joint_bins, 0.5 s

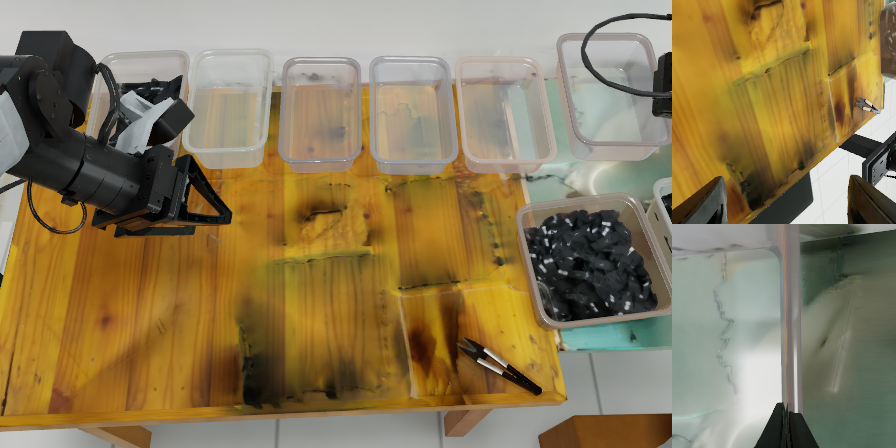R joints -18 121 99 -45 -11 -12, 486 -386 98, 44 6 -90, -4 -99 -9, 2. L joints 0 95 74 -68 40 8, 297 156 151, 1 -65 -76, -15 -76 64, 59. Camera 0 4 707, 46 2 -89, 1 -100 -2

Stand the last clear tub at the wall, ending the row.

128 131 121 137 128 129 0 128 128 128 128 128 128 155
